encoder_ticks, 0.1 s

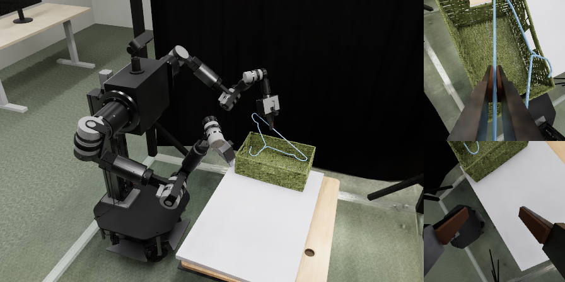R joints 159 -96 -88 -83 33 138 -20, 579 -189 324, 10 44 -89, 80 -57 -19, 73. L joints -139 -83 128 -98 -40 104 -27, 704 263 243, 29 -30 -91, -44 -88 15, 4. Torso joints 474. Base. Camera 943 -1463 1326, -26 78 -56, 95 32 0
3857,953,1052,1107,2422,3621,1819,73,463,1106,3507,936,1595,3236,1742,4,474,0,0,2048

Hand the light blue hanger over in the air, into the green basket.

3857,953,1052,1107,2422,3621,1819,74,476,1108,3510,935,1604,3223,1746,0,474,0,0,2048
